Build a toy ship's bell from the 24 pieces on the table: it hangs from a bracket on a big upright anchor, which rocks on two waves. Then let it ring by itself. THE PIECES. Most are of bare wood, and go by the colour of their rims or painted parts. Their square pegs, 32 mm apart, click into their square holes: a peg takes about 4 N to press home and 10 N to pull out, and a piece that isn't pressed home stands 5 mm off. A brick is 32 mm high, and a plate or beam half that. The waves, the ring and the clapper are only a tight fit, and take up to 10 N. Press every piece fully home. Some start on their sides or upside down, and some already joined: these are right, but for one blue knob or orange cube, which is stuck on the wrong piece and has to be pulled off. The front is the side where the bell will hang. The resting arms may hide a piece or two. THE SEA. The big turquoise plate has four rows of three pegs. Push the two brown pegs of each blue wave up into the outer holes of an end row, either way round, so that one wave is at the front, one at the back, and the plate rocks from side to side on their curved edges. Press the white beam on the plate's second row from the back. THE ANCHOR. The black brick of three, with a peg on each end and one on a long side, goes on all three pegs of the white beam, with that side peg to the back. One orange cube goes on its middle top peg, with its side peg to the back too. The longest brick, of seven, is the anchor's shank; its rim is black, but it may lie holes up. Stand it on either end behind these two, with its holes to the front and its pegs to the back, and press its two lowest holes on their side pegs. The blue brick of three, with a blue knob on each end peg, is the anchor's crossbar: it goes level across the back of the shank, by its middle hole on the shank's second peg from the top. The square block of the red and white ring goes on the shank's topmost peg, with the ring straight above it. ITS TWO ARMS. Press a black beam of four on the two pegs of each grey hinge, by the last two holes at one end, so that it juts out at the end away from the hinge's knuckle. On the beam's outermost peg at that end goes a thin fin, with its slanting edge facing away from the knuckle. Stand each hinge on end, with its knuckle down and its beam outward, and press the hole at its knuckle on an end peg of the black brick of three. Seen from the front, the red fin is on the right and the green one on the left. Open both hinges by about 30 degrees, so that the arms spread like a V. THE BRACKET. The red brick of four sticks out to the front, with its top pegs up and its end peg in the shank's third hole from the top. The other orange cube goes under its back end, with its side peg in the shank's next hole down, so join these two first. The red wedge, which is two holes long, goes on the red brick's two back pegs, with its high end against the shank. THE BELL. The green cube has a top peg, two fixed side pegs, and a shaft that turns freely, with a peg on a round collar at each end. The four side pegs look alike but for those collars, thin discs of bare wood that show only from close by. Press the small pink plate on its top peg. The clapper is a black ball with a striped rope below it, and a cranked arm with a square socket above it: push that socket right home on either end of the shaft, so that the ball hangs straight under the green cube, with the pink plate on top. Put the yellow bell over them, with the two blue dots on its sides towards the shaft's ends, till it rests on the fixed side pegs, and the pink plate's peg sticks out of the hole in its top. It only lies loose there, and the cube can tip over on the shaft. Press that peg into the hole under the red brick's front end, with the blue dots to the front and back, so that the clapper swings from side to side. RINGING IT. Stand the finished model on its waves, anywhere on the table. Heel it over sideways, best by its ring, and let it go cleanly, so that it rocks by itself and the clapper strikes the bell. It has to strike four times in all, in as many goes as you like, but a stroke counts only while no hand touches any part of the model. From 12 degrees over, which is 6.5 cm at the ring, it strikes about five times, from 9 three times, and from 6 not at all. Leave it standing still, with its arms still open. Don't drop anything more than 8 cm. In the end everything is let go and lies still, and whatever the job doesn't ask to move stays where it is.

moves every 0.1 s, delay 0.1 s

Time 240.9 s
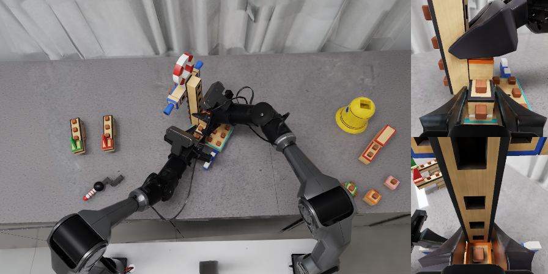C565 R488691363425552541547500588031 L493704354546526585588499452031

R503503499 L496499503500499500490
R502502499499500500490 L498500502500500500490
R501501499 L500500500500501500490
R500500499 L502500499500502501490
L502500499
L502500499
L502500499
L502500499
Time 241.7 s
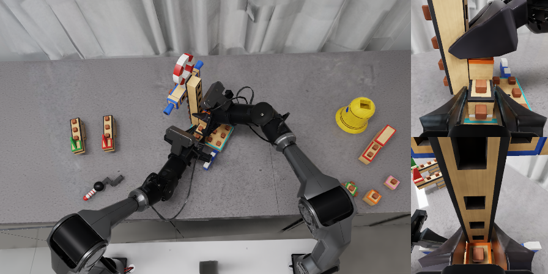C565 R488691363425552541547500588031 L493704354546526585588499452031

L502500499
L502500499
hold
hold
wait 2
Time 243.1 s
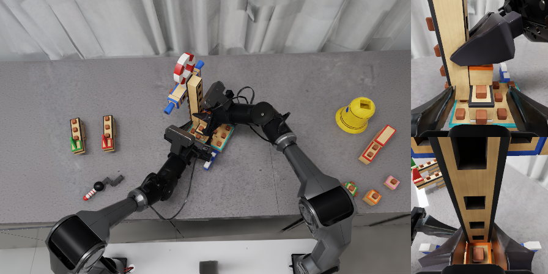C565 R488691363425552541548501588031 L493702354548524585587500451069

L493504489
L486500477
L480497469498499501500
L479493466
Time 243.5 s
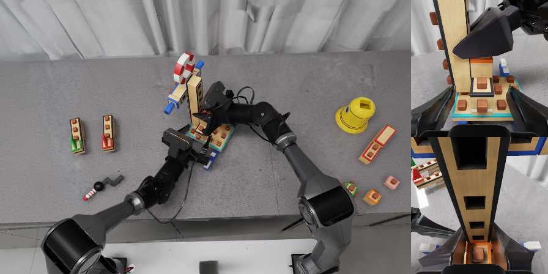C565 R488691363425552541548501588031 L491702350547525584587500451070

L479495472498498500500
L478499477498496500500
L479504485498495500500
L479507490498494501500
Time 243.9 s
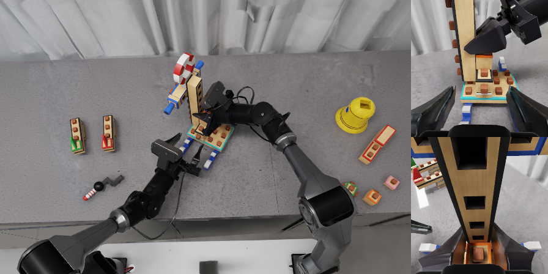C565 R488691363425552540548500588031 L484699341545525585588499453070

L471508494499491501500
L462508495500488501500
L466508497500489501500
L463509497499488502500
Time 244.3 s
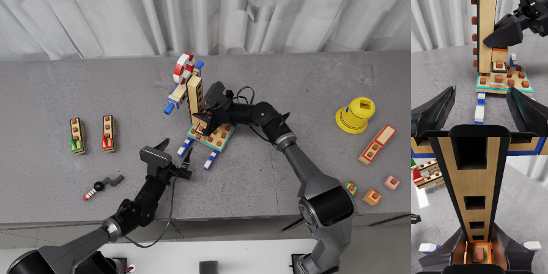C565 R488691363425552540548500588031 L475700339537526589593498462070

L460510498499487502500
L463511498499488502500
R500488500501501501490 L461512498499487502480
R499476500 L458513498499486503480
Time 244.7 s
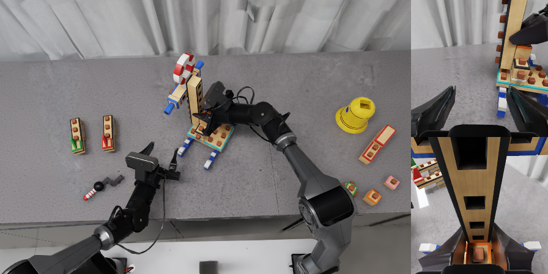C565 R488691363425552540547500588031 L464700338525525593597498474065

R500472501 L462512498499488503489
R501459504501507502490 L461513498498488503500
R501449508502512503490 L459513497498487503500
R502450510502513504490 L464514497498489504500
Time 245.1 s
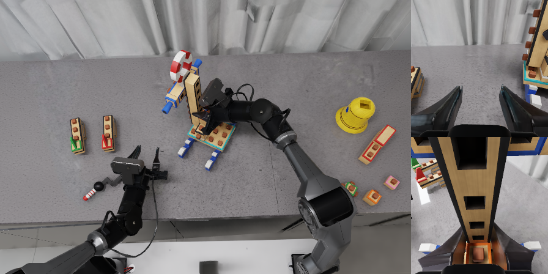C565 R488688362427556539548501588031 L451701337511524596599497489050

R503446511504516505490 L463514497498488504500
R505443513505520506490 L460515497497488504500
R505447515506519506490 L465514497497489504500
R506448517508521506490 L464515497497489504500
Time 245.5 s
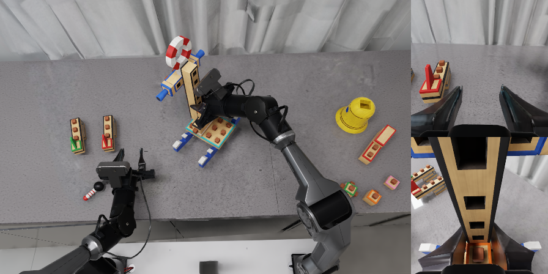C565 R488679363434559546559503581031 L438702336497524597600498504050

R507448519509522506490 L461515497497488504500
R506451518510520506490 L467515498497490504500
R506452520511521507490 L469515503497491504500
R506454523512523506490 L469516507497491503500
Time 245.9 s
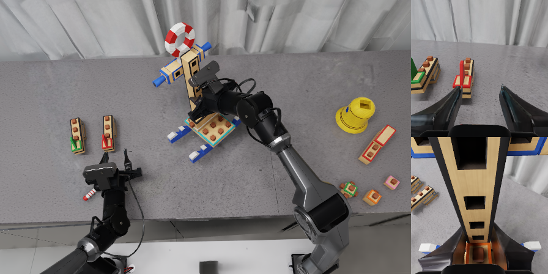C565 R488673365445562556573503568031 L426703335483524596598498518050

R506458525512526506490 L479516507497495503500
R507461526513527505490 L493516504496499504500
R507466526514526505490 L501514502496502504500
R507469526515526504490 L503514501496502504500
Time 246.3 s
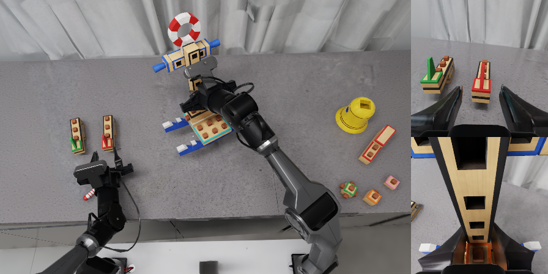C565 R489671368463564568589503546031 L419703336476523594597497526050

R507474526515525504490 L503514501496502504500
R507478526516525503490 L503514501496502504500
R508484526516524502490 L502511500496501503500
R509488526516524500490 L501506500
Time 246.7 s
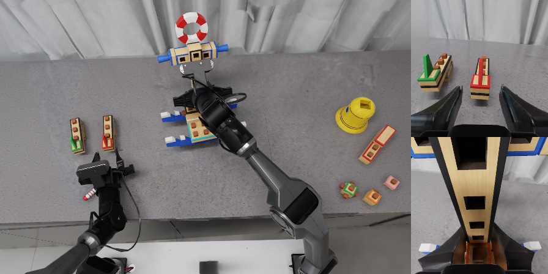C565 R489676372484565575598502519031 L419706337476525594597501524050

R509494526516522499490 L500503500
R510497524516521499490
R511489521516515498490
R511484519517511498490
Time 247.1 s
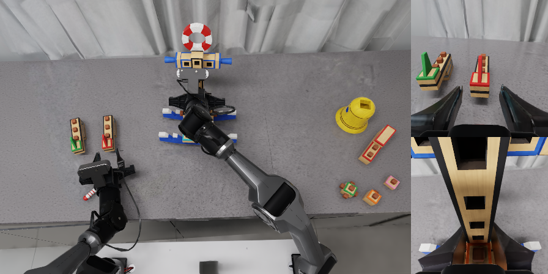C565 R489689375504565576600500494031 L419707337476526594597502524050

R511478518517507497490
R511478518517506497490
R510482517515504496490
R509482517514502495490
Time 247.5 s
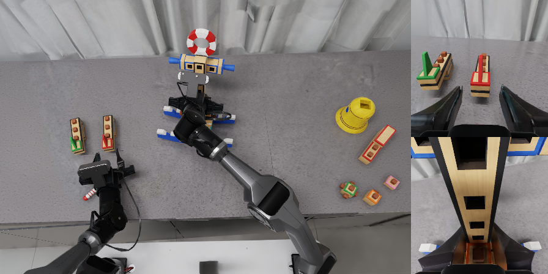C565 R490691376510563577599503485031 L419707337476526594597502524050

R509485517513501494490
R508488517513500494490
R508491518512500494490
R508493518512500494490
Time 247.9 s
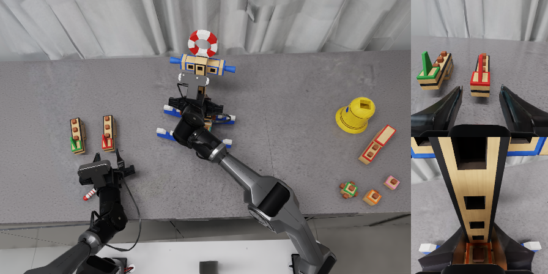C565 R490691376511561578598503483031 L419707337476526593597502524050

R508496519511500494490
R508499519511499493490
R507499519510499493490
R507498518510499493490
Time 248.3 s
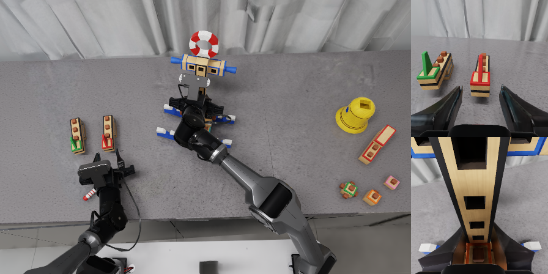C565 R490691376511560579598505483031 L419707337476526593597502524050

R507498518509499493490
R507498518509499493490
R507498519509499492490
R507498519509499492490
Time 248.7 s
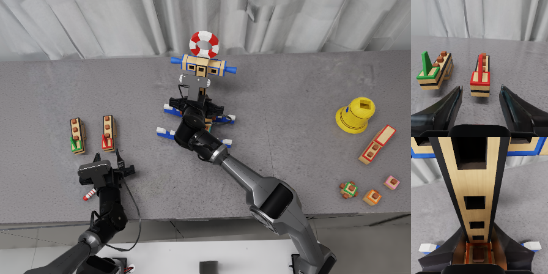C565 R490691376511560580598505483031 L419707337476526593597502524050

R507498518509500492490
R507498518509499492490
R507498517508500493490
R508498514506500493490
R509497510505501494490
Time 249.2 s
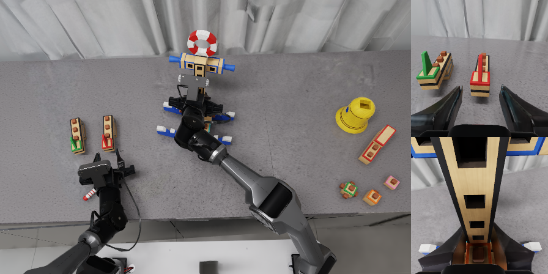C565 R490691378510556582599504485031 L419707337476526593597502524050

R510497508504502495490
R509498507504502495490
R510498507503502495490
R509498507503502495490
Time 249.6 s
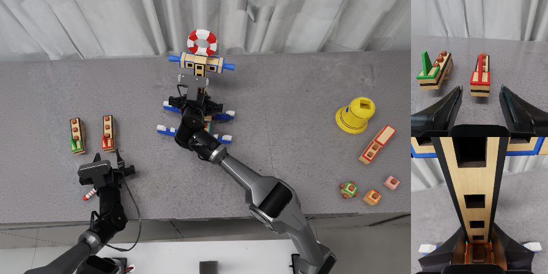C565 R490691379510555583599505485031 L419707337476526593597502524050

R509498507503501494490
R506498504503501495490
R503499501502501495490
R501500500502500496490
R499500498502500496490
R497501496502500496490
R497501496502500497490
R496501495503500495490
R495502494505500494490
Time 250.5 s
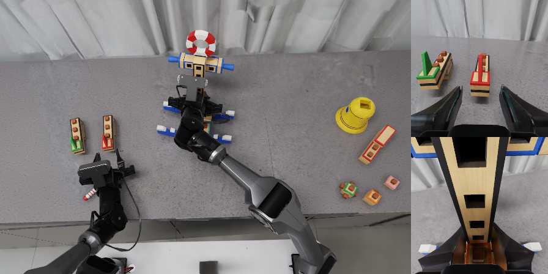C565 R489691378510554583599504485031 L419707337476526593597502524050

R496501494504501495490
R497501495503501496490
R498501497502501497490
R498501497502501497490
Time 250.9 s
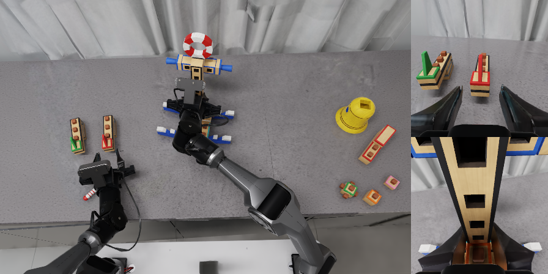C565 R489691378511552585599502486031 L419707337476526593597502524050

R498501497501501497490
R498501497501500497490
R499501497502500497490
R499501497501501497490
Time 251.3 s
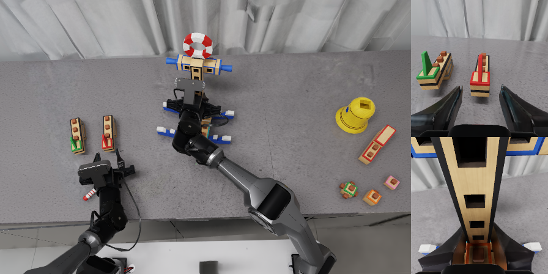C565 R488691377512551585599502486031 L419707337476526593597502524050

R500501498
hold
hold
hold
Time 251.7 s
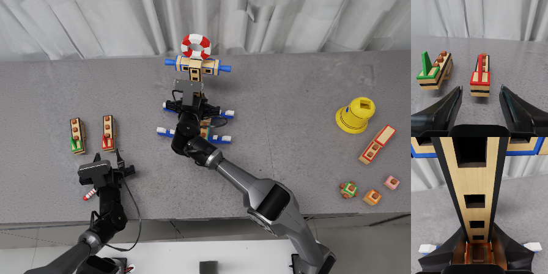C565 R488691377512550585599500486031 L419707337476526593597502524050

hold
hold
hold
hold
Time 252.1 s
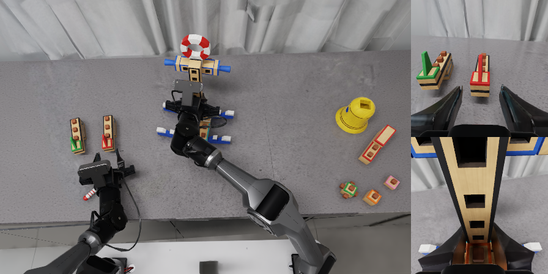C565 R488691377513550586599500485031 L419707337476526593597502524050

R501501500500500499539
R501501500500500499539
R501500500500500499532
R503491500501500500512
R504484500
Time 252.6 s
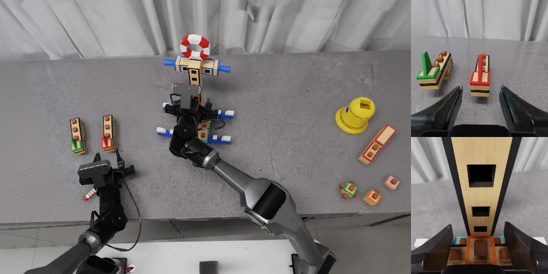C565 R487696377514553584599498485068 L419707337476526593597502524050

R504484500
R503486501
R502489501 L498502510
R501494501 L496504521501501500500
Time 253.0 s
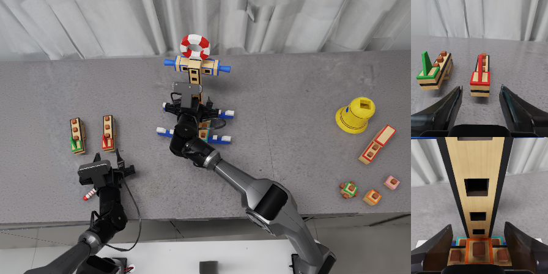C565 R487694376513552585599499485069 L419707337476526593597502524050

R502498501 L495506528
R501499501 L496506529
L497503521
L496501517
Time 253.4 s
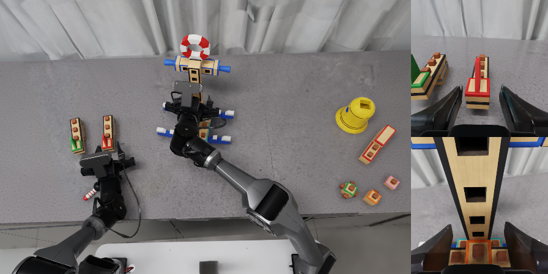C565 R488693377513551585599499485069 L418710345477527594597503523050

L495499515
L494499514
L495498512
L495497510
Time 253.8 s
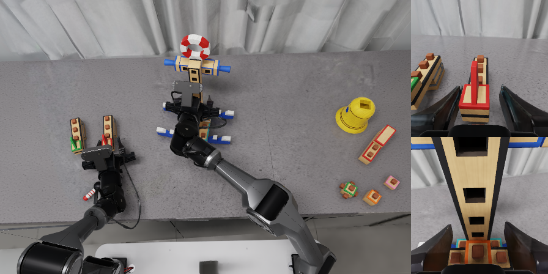C565 R488693377513551585599499485069 L418712350478528593597503522050

L495496509503499499500
L494495509503498499500
L494493508503498499500
L494492506504498500500
